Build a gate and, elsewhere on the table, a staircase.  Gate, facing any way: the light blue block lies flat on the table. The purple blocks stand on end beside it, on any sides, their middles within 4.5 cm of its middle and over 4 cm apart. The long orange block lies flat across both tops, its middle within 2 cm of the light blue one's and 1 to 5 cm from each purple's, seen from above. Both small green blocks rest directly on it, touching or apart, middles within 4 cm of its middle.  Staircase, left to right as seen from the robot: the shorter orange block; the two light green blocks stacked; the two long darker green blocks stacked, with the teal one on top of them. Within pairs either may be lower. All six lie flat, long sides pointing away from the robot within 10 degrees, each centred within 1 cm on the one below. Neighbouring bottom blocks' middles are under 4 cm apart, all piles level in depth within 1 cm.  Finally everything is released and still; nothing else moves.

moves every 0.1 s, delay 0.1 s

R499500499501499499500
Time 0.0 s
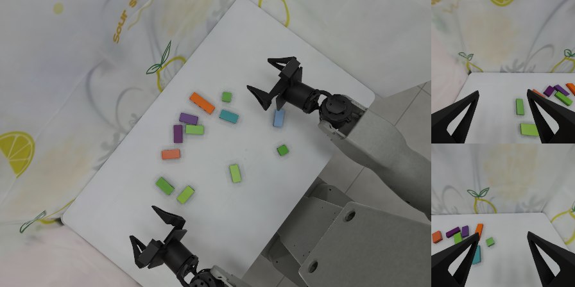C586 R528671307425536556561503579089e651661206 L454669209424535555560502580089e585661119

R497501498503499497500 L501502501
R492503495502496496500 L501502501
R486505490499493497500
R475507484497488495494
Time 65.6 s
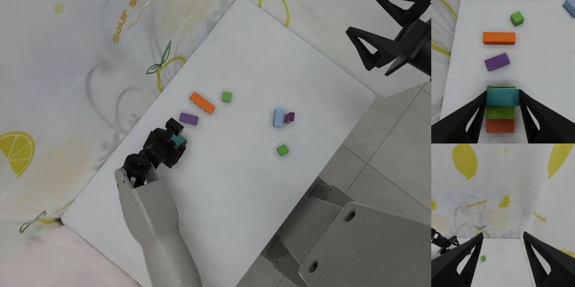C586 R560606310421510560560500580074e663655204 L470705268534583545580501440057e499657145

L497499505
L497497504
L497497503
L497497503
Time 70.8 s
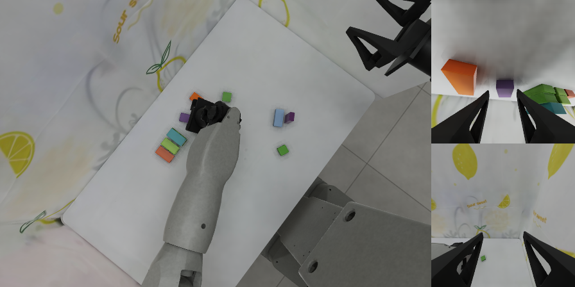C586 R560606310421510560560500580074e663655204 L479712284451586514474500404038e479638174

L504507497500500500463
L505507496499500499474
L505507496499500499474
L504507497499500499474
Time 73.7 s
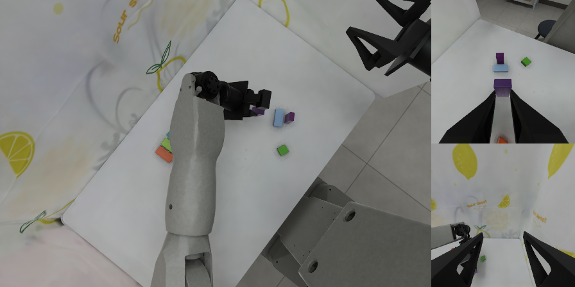C586 R560606310421510560560500580074e663655204 L536691285575565488483501401027e490644183

L524517505497499482490
L514512504499500490490e507500509
L508508502500500495490e497494507
L498503501
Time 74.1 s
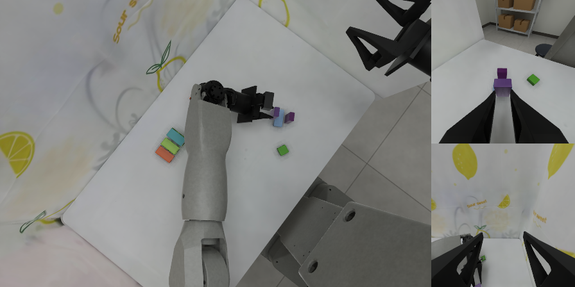C586 R560606310421510560560500580074e663655204 L547700284586550485484499401027e497647186

L488493508
L488491508
L492493505
L494494504
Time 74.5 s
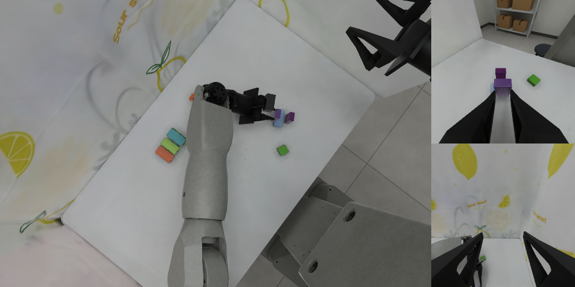C586 R560606310421510560560500580074e663655204 L545699285586550486484500401027e496646186

L494494504
L495495503
L496497502
L498499501
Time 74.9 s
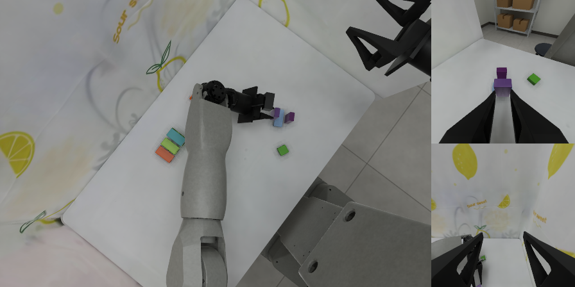C586 R560606310421510560560500580074e663655204 L544698286585551487484501401027e495646187

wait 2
L500502500
L500506500
L500511500
L501516500e497495505
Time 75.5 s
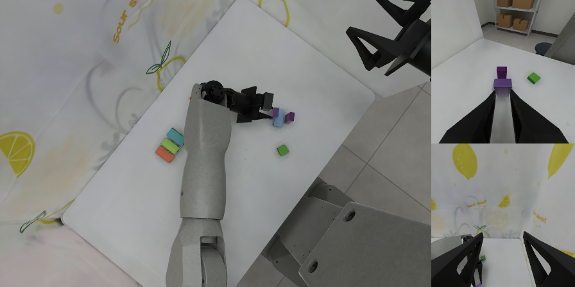C586 R560606310421510560560500580074e663655204 L543700286585551488485501401027e495645188

L503517500e496494507
L501516500
L499510504
L500508503
